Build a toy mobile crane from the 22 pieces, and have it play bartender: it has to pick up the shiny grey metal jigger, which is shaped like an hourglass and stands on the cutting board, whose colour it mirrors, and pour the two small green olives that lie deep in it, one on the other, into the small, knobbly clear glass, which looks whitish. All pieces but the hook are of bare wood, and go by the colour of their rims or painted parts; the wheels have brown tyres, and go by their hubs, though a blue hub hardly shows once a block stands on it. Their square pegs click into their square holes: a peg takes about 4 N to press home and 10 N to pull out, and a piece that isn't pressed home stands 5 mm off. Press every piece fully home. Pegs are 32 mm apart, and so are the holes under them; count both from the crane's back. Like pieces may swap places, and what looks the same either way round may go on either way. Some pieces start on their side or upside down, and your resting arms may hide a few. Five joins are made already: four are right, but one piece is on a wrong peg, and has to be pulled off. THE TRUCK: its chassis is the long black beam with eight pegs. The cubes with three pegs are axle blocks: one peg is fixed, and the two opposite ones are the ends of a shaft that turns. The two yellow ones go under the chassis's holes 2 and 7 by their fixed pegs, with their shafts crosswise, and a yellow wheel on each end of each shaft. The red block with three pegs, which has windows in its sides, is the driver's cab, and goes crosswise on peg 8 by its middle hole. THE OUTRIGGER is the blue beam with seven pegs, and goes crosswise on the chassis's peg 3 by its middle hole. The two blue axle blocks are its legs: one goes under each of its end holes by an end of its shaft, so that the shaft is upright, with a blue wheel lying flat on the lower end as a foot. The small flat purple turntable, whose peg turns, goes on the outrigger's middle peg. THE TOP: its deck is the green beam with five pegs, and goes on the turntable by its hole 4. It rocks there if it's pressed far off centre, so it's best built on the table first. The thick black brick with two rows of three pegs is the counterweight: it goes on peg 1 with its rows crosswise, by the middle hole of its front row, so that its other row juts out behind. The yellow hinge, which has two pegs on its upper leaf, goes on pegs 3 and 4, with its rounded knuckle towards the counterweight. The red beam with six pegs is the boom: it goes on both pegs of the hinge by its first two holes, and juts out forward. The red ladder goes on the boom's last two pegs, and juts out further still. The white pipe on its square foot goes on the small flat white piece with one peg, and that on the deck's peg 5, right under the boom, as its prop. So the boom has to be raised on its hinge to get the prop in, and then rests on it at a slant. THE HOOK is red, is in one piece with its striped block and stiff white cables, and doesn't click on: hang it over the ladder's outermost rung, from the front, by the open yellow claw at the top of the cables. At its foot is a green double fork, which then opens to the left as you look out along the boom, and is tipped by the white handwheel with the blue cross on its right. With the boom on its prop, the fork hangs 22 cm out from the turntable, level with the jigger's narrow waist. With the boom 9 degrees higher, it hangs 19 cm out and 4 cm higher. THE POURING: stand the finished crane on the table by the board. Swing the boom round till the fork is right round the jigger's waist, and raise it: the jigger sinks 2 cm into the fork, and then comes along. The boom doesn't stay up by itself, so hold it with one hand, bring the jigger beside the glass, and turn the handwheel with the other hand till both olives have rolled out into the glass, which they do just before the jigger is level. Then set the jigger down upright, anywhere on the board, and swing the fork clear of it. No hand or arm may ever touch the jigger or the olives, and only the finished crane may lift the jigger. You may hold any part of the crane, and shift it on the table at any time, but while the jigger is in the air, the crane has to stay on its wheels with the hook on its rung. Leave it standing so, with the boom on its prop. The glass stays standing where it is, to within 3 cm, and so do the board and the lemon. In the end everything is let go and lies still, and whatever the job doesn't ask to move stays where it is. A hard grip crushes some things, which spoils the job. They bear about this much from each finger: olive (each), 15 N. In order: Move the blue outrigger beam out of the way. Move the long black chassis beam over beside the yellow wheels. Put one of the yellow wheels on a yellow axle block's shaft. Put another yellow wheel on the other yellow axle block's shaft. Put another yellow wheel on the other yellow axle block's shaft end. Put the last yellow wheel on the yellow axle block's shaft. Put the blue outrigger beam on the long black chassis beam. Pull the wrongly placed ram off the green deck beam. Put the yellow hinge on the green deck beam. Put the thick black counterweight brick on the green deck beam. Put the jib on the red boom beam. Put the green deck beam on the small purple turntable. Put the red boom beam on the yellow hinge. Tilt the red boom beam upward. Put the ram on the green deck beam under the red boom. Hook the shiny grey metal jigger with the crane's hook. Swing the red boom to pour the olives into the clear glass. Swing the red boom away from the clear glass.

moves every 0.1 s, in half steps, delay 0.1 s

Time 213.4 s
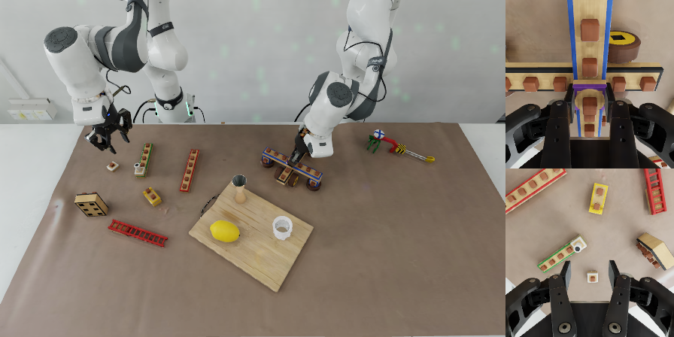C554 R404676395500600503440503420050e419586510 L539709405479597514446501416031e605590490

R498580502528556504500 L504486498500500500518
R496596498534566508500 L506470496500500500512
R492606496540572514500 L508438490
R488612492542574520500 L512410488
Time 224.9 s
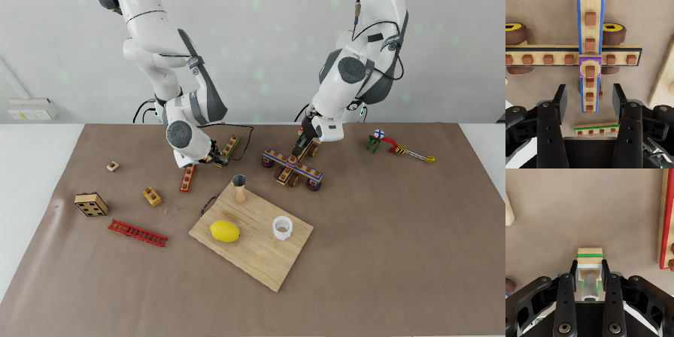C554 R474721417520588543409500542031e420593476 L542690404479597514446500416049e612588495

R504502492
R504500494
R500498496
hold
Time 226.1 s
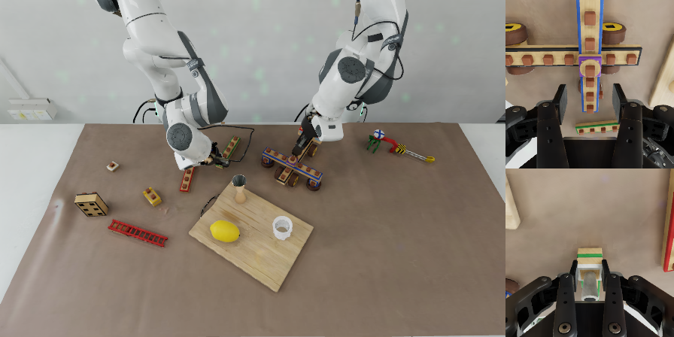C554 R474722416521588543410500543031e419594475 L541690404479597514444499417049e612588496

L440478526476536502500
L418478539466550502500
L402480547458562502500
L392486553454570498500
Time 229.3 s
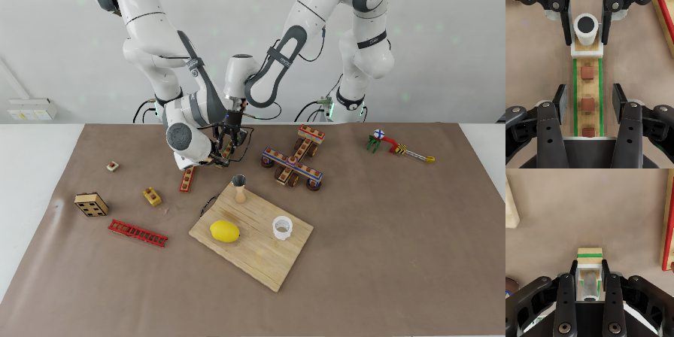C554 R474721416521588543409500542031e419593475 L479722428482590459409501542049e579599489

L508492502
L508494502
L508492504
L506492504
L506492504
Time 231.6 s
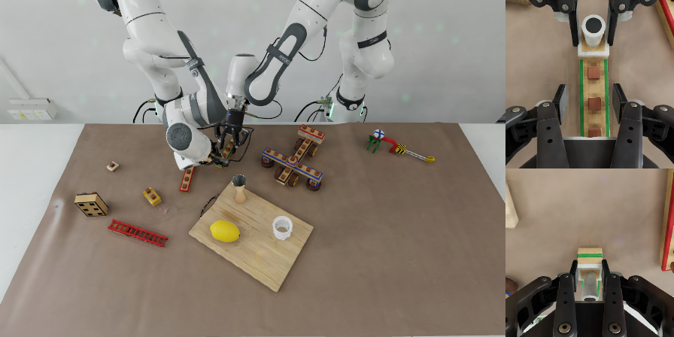C554 R474722416520588543409500542031e419593475 L481722428481588456409501542049e580598490

L482530486
L480524488
L480520488
L480518488
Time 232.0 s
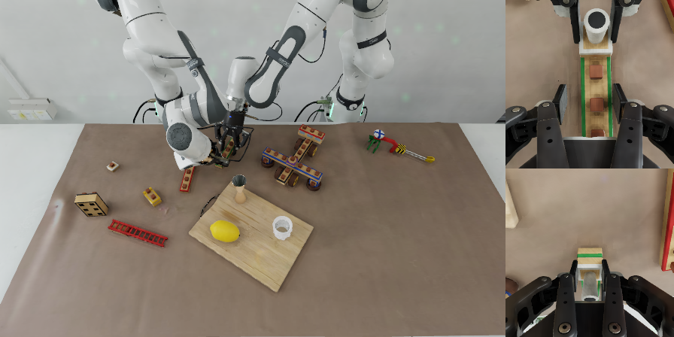C554 R474721416520588543409500542031e419593475 L481724428481588457409501542049e579599489

L480518488
L480516488
L484512490500498500460
L488508494500500500460
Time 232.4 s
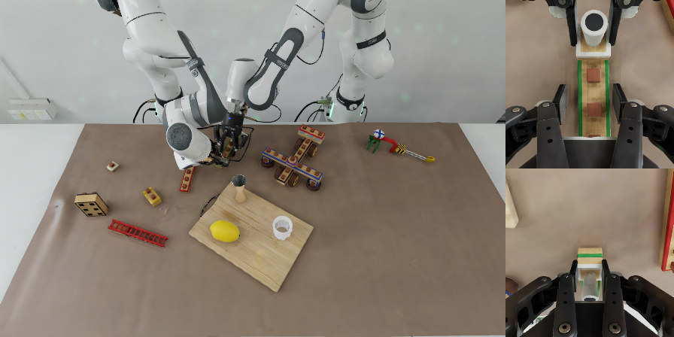C554 R474721416520588543409500542031e419593475 L479725427481588456409500541048e577600489

L494502496500500500460
L500498500500500500468
L502496500500500500468
L502496500500500500468
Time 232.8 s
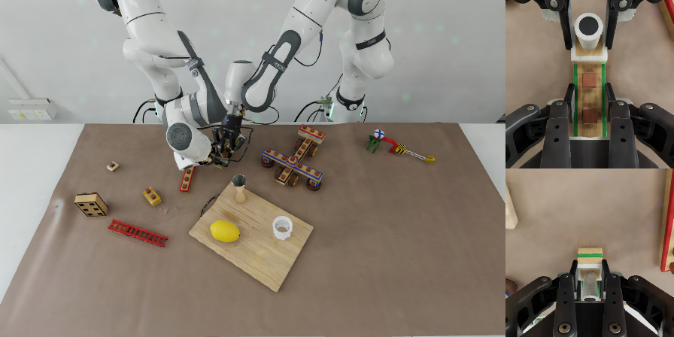C554 R474722416520588543409500542031e419593476 L478726426481588456409501541032e576601488

L502496500
L502496500
L502496500
L502496500
L502496500
L502496500
L502496500
L502496500
L502496500
L502496500
L502496500
L502496500
L502496500
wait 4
R504502502
R504502502
R504502502
R504502502
R504502502
R504502502
R502500500 L508514506502500498490
R500500500 L514532508504500496490
L520546512504498492490
L526562516506498490490
R500494496 L530570518508498490490
R500490492498500500490 L534576518508498488490
R502484490 L532576518508498488490
R502480488 L532576518508498488490
R504476488 L532576518508498488490
R504472486496500498490 L532576518508498488490
R504470484 L532576518508498488490
R506468484 L532576518508498488490
R506464482 L532576518508498488490
R506462480 L532576518508498488490
R506462480 L532576518508498488490
R506462480 L532576518508498488490
R506462480 L532576520508498488490
R506462482 L532576520508498488490
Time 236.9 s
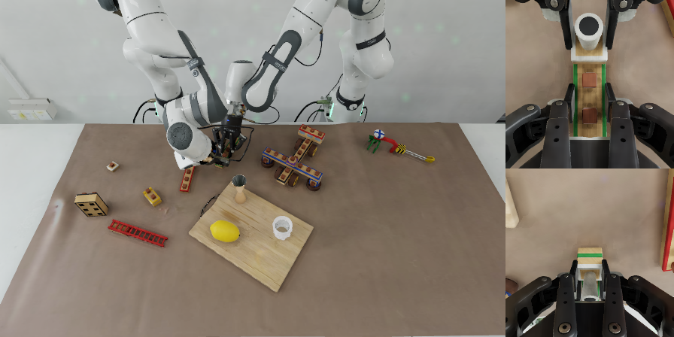C554 R474721416520588543409500542031e420593476 L479726426481588456409500541032e576601488

R506464482 L528570518506500490490
R502474484 L522564520506500490490
R496498494 L520558518506500492490
R490522508 L518552516506500492490
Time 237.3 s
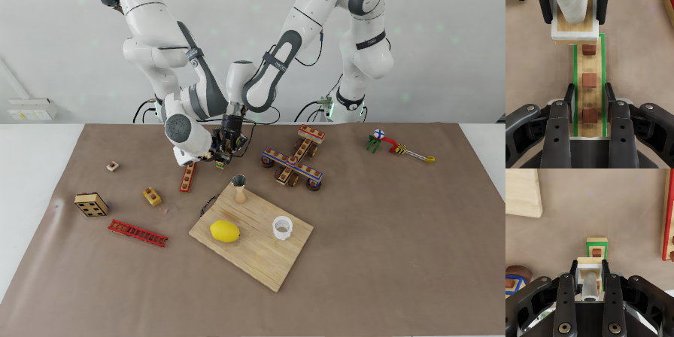C554 R476713412521589539409503542031e420592479 L479726426482588456408501540032e576601488

R490532512 L514548516504500494490
R490530510 L512544514504502494490
R494524502 L512544514504502494490
R496518494 L512544514504502494490
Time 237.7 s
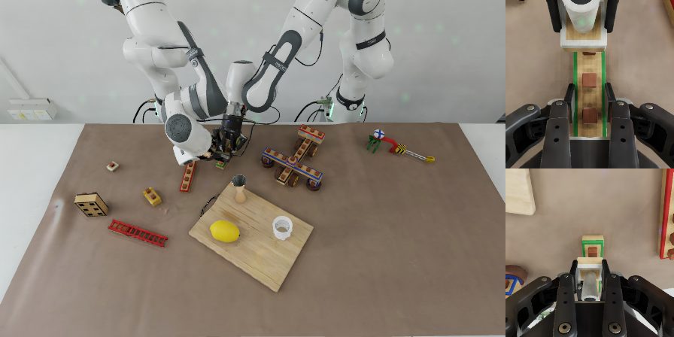C554 R475715415521588542409501542031e420592479 L479726426482588456408501540032e576601488

R498510490 L512544514504502494490
R498504492 L512544514504502494490
R498500494 L512544514504502494490
R498496494 L512544514504500494490
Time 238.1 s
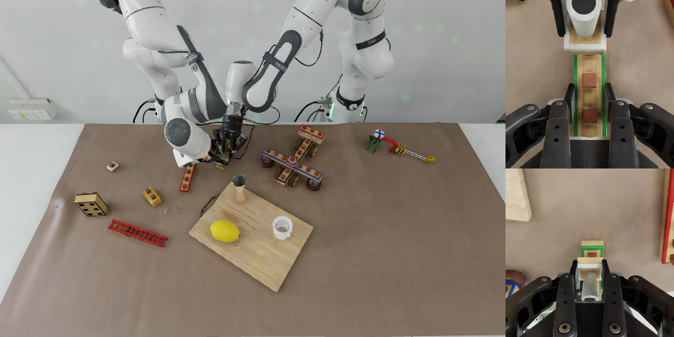C554 R475717414522588542410502543031e420593477 L479726426482588456408501540032e576601488

R500496496 L512544514504500494490
R498496496 L512544514504500494490
L512544514504500494490
L512544514504500494490
L512544514504500494490
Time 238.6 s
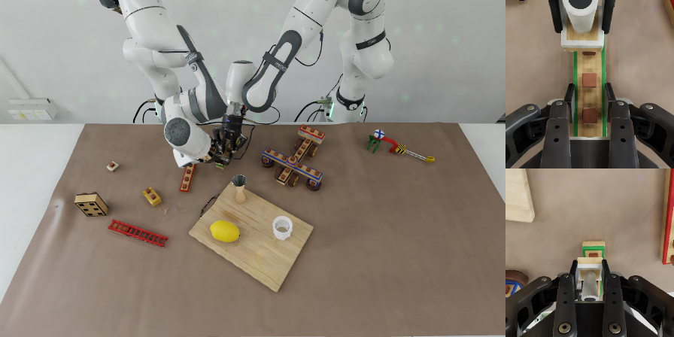C554 R475717414522589541410502543031e420593477 L479726426482588456408501540032e576601488

L512544514504500494490
L512544514504500494490
L512544514504500494490
L512544514504500494490
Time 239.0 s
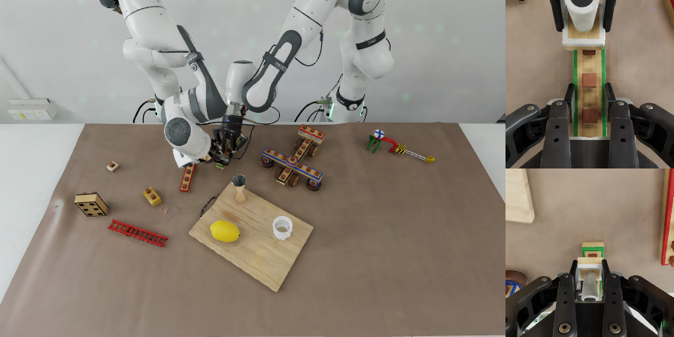C554 R475717413521589541409502542031e420593478 L479726426482588456408501540032e576601488

L512544514504500494490
R500484502 L506522508502500498490
R502468502 L500500500500500500490
R474452500496492500490 L500500500500500500518
R446438500492482500490 L500500500500500500518
R394444501488464502490 L502486508500500500518
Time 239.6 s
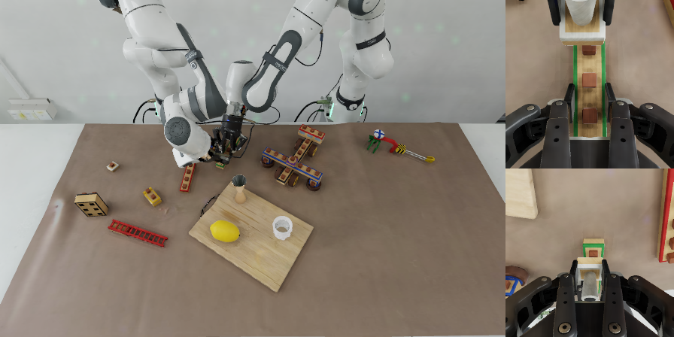C554 R473713413520589542408503538031e419592479 L479726426482588456408501540038e577600488

R356456503484450502490 L506474514500500500511
R330474507484438504490 L512442522
R320490513486434504490 L522418530502498500500
R318498519490430504490 L534382530502496500500
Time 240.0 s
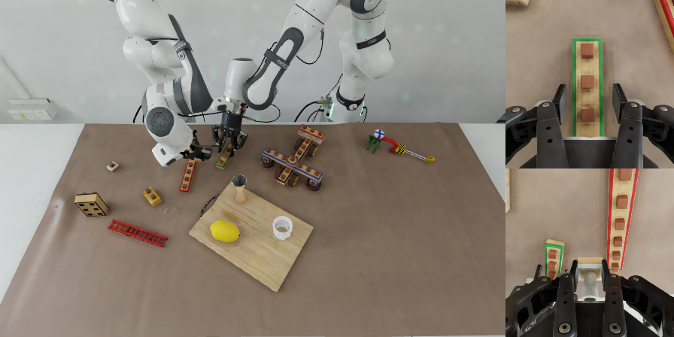C554 R450708410506592539400503508031e418590485 L479721427481588456408500540049e581598490

R320502521492430504490 L546354528504494500500
R322500521496430506490 L554336520504492500500
R324500519496428506490 L558326512506492500500
R326500517500428506490 L574334505508486502500
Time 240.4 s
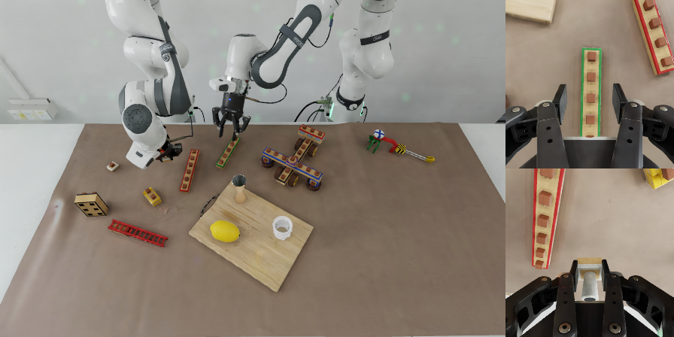C554 R421709410489592537405501469031e416588489 L483697429482589458407498536049e594592497

R326502515502428506490 L586344499510482504500
R334504515504432506490 L614374491516474506500
R344506513506434506490 L636400485520466508500
R364508513506442506490 L660440479522458508500
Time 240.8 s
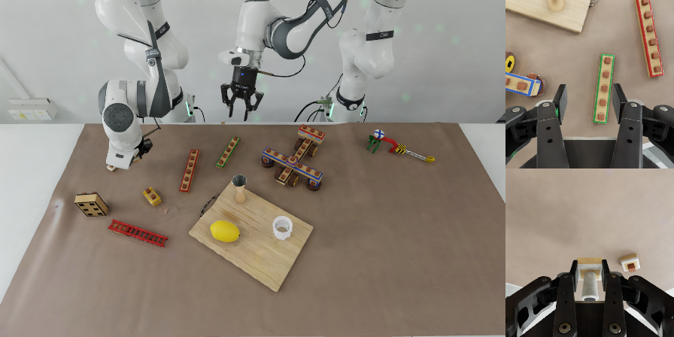C554 R391710410470589533425500434031e413588491 L500673426485592464402492520049e613588505

R380510513506448504490 L674470477524454508500
R412520513506460504490 L680492477526452508500
R436528512504470502490 L680502479526450508500
R468536510502482502490 L678502479524448508500
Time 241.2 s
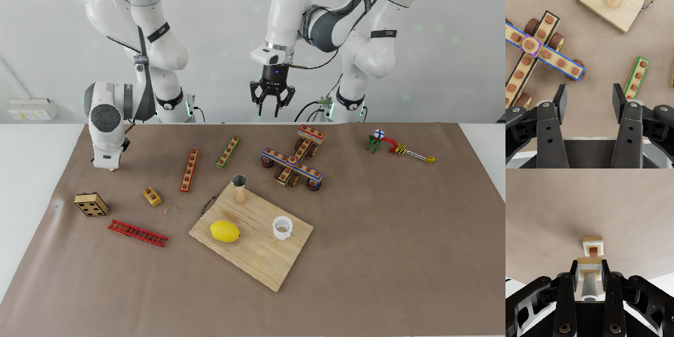C554 R377712411462587531439501420031e412588491 L523670422489596473401488497049e625588511

R488540508500490500490 L676500481522446508500
R498534504 L674498481522442506500
R500526502 L674498481520440504500e542516560
R500518500 L672496479520440502500e526514556
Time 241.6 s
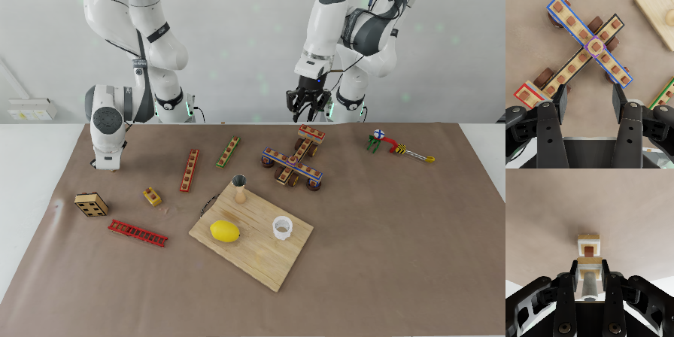C554 R375715411460587530443502418031e411588490 L551671417493598483405488470049e634590518

R500512500 L670496477520440500500
R500512500 L662500477518440498500
R500510502 L652504479516442498500
R500508504 L632506479514448496500
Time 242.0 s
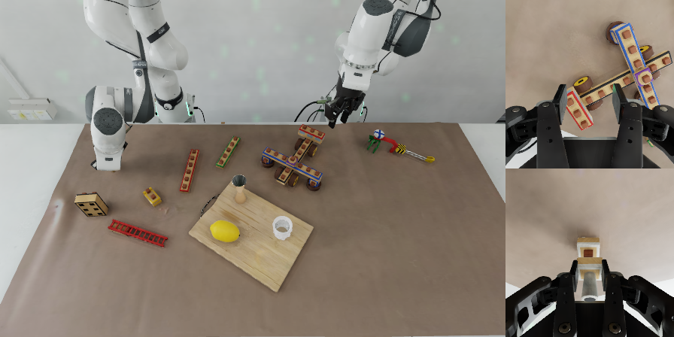C554 R375716411461587529443502418031e411588490 L577672413496600493417493444049e637591523

R500504502 L618508481512452494500
L598508481508460494500
L584508479506464492500
L564508480504472490500
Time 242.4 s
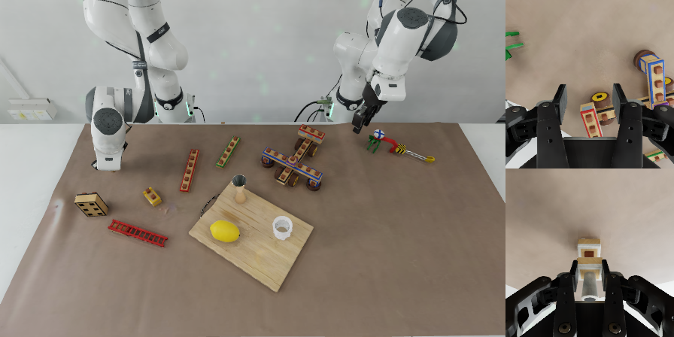C554 R375717412461587529443502418031e411588490 L593674412496600499429497429049e637591525

L552508480504476490500
L536506480502484490500
L524504480500488488500
L518502482500490488500e474490486
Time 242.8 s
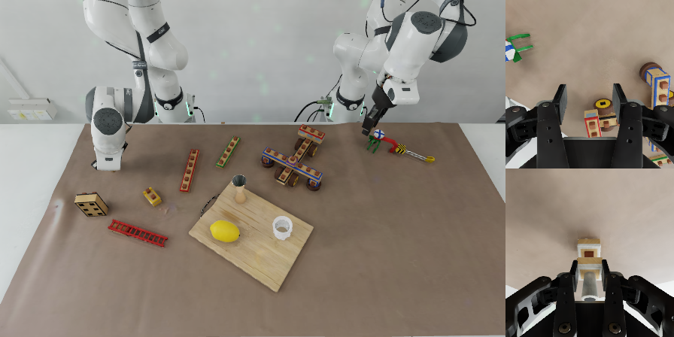C554 R375717412461587529443502418031e411588490 L597675412495600501434498425049e637591525

L516500482500490488500
L516500482500490488500
L512498482500492490500
L510496482498494490500
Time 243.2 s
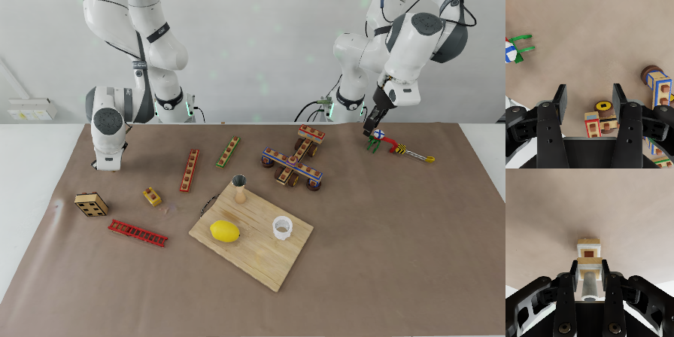C554 R375717411461587529443501418031e411588490 L598676411497600501435499424049e636591525

L508496484498496492500
L506498490500498494500
L506498496
L504498500
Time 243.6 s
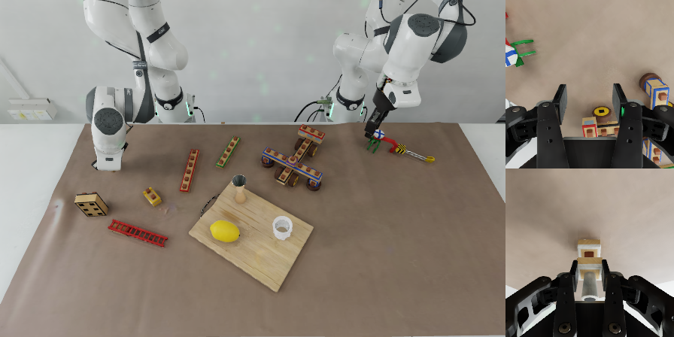C554 R375717411461587529443501418031e411588490 L599676409501600501437501423049e633590523

L504498502
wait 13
R500502502
R500504502
R500506502
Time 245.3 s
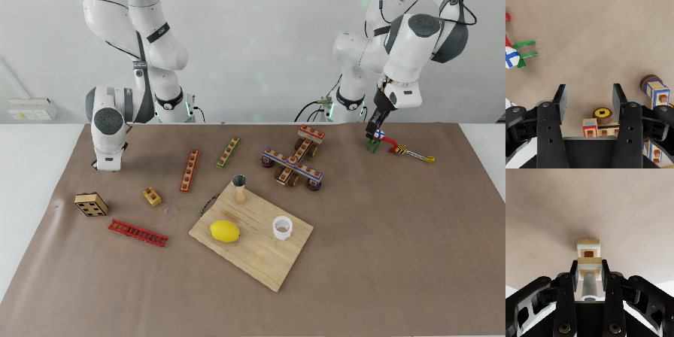C554 R375717411461587529443501418031e411588490 L600675409501600501437502422049e633590523

R500508502
R500510502 L498502502
R500512502 L498504502
R500512502 L498502502
R502514502
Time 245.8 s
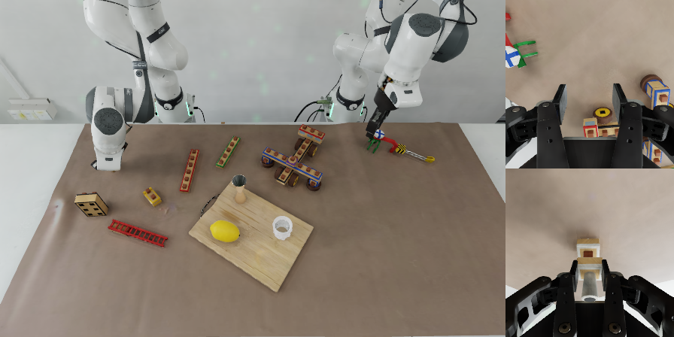C554 R375717411460587529443501418031e411588490 L600675409501600501437502422049e633590523

R502514502
R502514502
R502514502
R502514502
R502512500
R502510500
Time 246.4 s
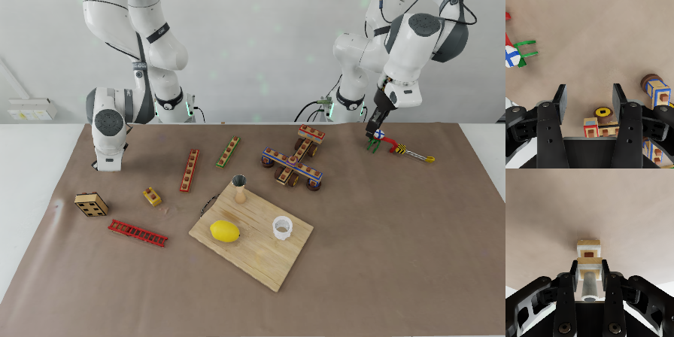C554 R375718412460587529443502418031e411588489 L600675409501600501437501423049e634590523

R502506500
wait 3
R500502502
hold
hold
R500504502
R500504502
R500504502
R500504502
R500506502
R500506502
R500506502
R500508502
R500510502
R500510502
R500512502
R500512502
R500512502
R500512502
R500512502
R500512502
R500512502
R500512502
R500512502
R500504500
R500494500
R500490502
R500484502
R500484502
R500484502
R500484502
R500484502
R500484502
R500484502
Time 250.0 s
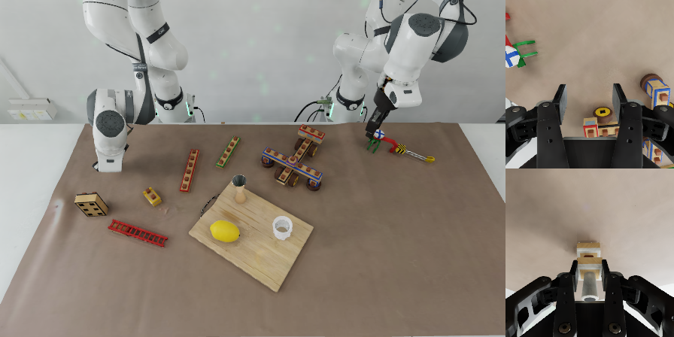C554 R375718411460587529443501418031e411588489 L600675409500600501436501423049e634590523

R500488504
R502492506
R502498508
R502502508
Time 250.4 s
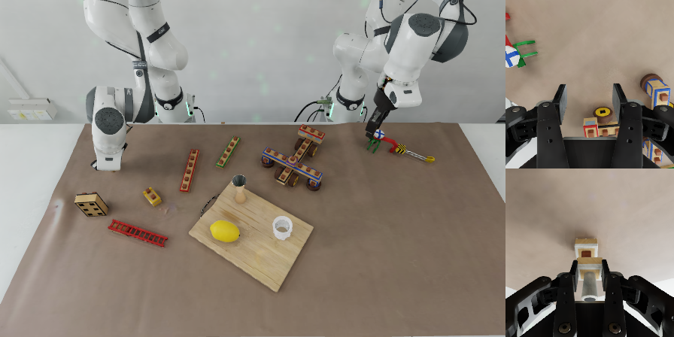C554 R375716411460587528443500418031e411588490 L600675409500600501436501423049e634590523

R504504506
R504504504
R502502502
hold
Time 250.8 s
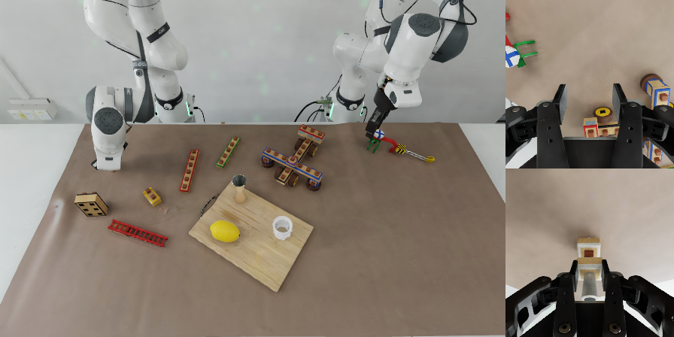C554 R375717412460587529443501418031e411588490 L600675409500600501436501423049e634590523

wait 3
R502504500
R502506500
R502508500
R502510498
R502510496
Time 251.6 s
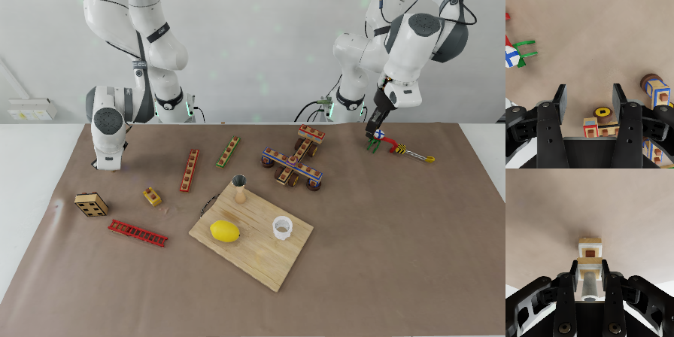C554 R375717412461587529443502418031e411588490 L600675409500600501436501423049e634590523

R502510496
R502512494
R500512494
R500512494
R500512492
R500512492
R500512492
R500512492
R500512490
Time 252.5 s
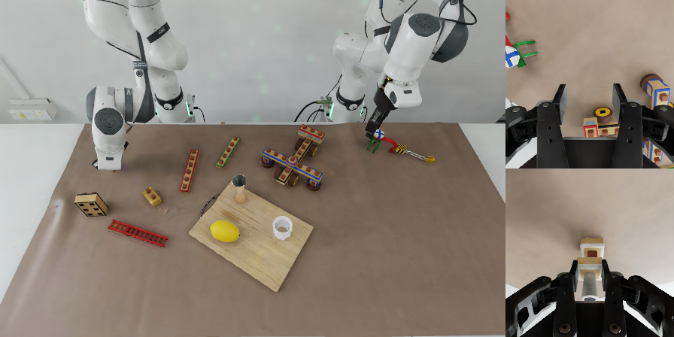C554 R375718413461587529443502418031e411588490 L600675409500600501436501423049e634590523

R500512492
R500510494
R498508494
R498506496
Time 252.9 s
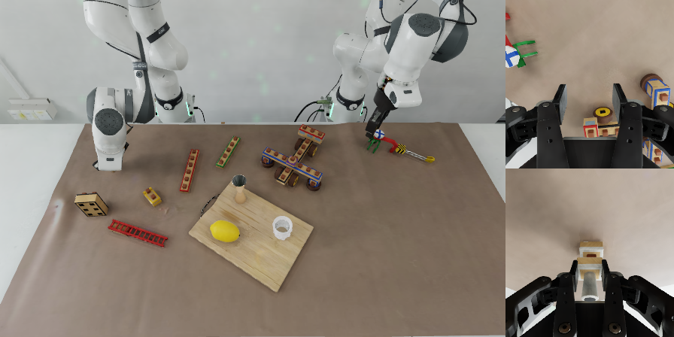C554 R375719412461588529443502418031e411588490 L600675409500600501436501423049e634590523

R498504496
R498504496
R498504496
R498504496
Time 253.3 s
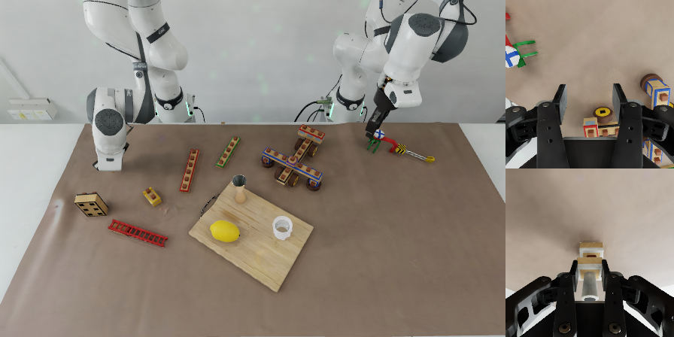C554 R375719412461588529442502418031e411588489 L600675409500600501436501423049e634590523

R498504496
R498506496
R500504498
R498498498
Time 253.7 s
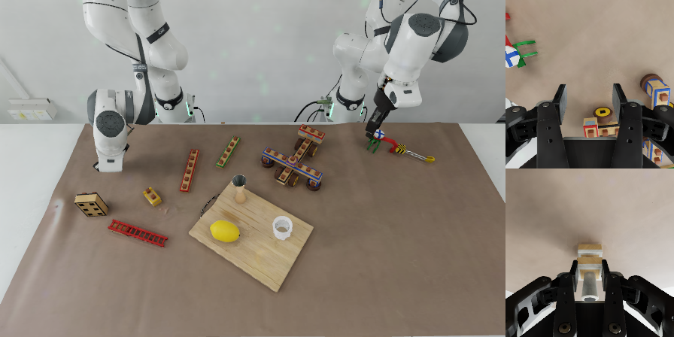C554 R375720412461587529443502418031e410589488 L600675409500600501436501423049e634590523

R498494498
R500496500
R500500502
hold
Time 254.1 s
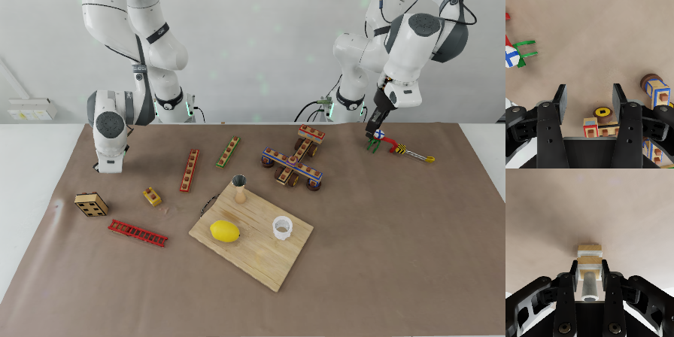C554 R375720411461587529443501418031e410589488 L600675409501600501436501423049e634590523

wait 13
R502506504
R502510504
R504518506502500498490
R506524508
R506530508
R506532508502502496490
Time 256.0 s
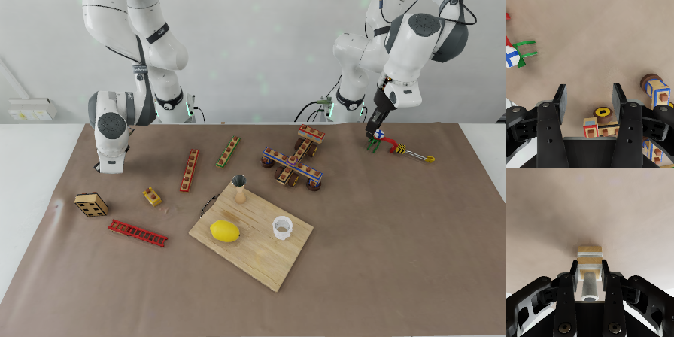C554 R375722412460587529443502418031e410589487 L600675409501600501436501423049e634590523

R504528506
R504528506
R504528506
R504528506
R504528506
R504522504
R502516500500500498490
R500510498
R498506496
R498506496
R498506496
R498506496
R498506496
R498506496
R498506496
R498506496
R498506496
R502510502
R504514506
R506520508500502496490
R508526510
R510532512500502492490
R512538514498502488490
R512538516504502488490
R512536516508502490490
R510538516508502494490
R510538516506502500490
R510538516502502498490
R510538514496502498490
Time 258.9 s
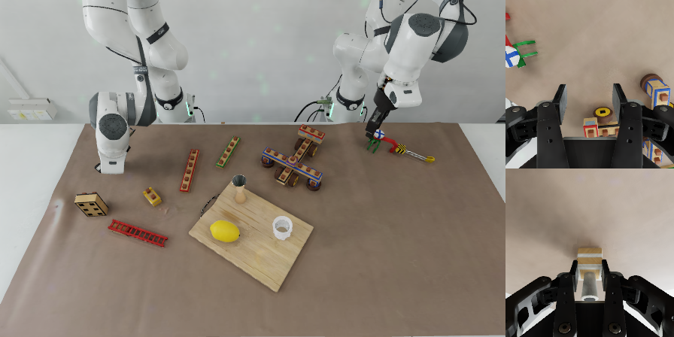C554 R375722412459586529443501418031e410589487 L600675409501600501436501423049e634590523

R510538516500502494490
R510538516502502490490
R510538516502502490490
R510538516502502490490
R508530512502502492490
R506520508500500492490
R504514504500500494490
R502508502
R502508502
R502508502
R502508502
R502508502
R502508502
R502508502
R502508502
R502508502
R502508502498500494518
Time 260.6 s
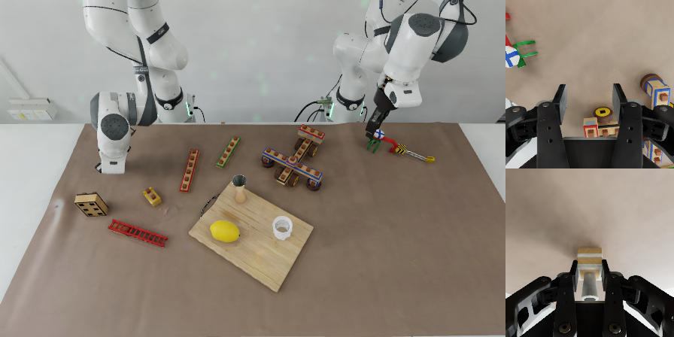C554 R375721412459586529443501418031e410589487 L600675409501600501436501423049e634590523

R502508502498500494518
R502508502498500494518
R502506502500500494513
hold
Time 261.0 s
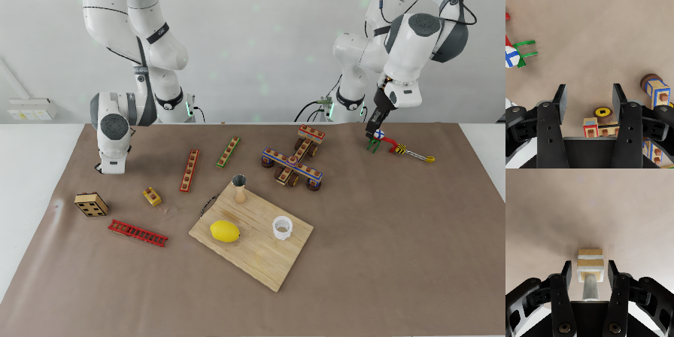C554 R375723413460587529443501418049e410589487 L600675409501600501436501423049e634590523

R504496496
R504496496
R504496496
R502494496
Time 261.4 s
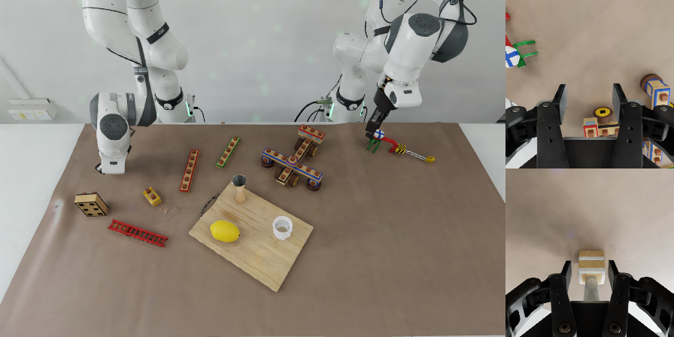C554 R376723413461587529443502418049e410589487 L600675409501600501436501423049e634590523

R500494496
R498494496
R504484496
R508472494500500502500
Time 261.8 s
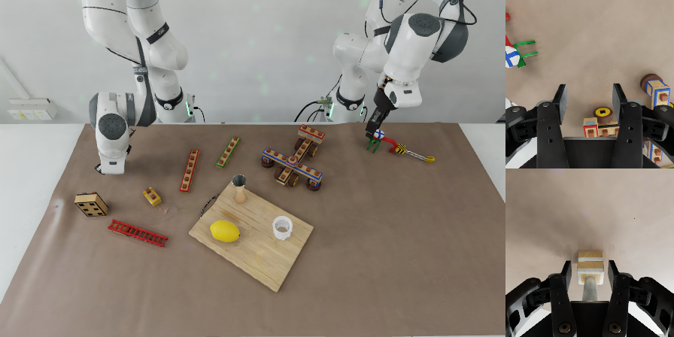C554 R376723412462588529443502418049e410589487 L600675409501600501436501423049e634590523

R526454482498502502500
R544440472496504500500
R578436451488508492500
R605440433480510484500
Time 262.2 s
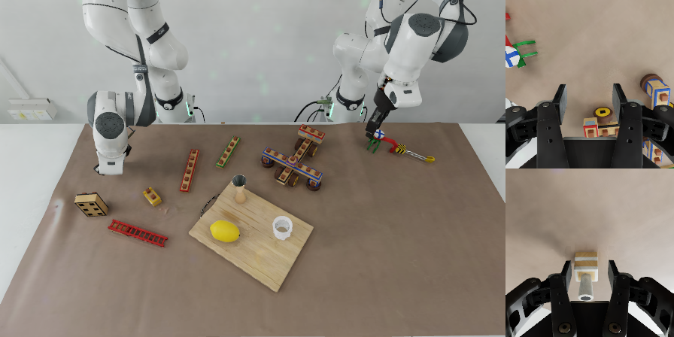C554 R381718406465590527441501419049e411589487 L600675409501600501436501423049e634590523

R621454419474514476500
R629468413470516472500
R623482411470518470500
R617492415472520470500
